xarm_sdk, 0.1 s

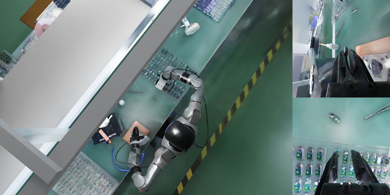R 279 -214 48, 9 44 -89, 99 9 15, 25. L 223 115 113, 53 -73 -43, -62 1 -78, 8. Camera 164 82 1460, 9 -12 -99, -80 -60 0
right.set_servo_cartesian([279.2, -213.7, 48.3, 170.8, -25.2, 99.3])
right.set_gripper_position(254)
left.set_servo_cartesian([222.6, 115.4, 112.7, -119.0, -26.7, -130.1])
left.set_gripper_position(81)

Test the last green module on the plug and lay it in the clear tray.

right.set_servo_cartesian([283.1, -195.9, 59.3, 165.9, -22.0, 111.5])
right.set_gripper_position(255)
left.set_servo_cartesian([222.7, 115.4, 112.8, -119.0, -26.7, -130.1])
left.set_gripper_position(0)
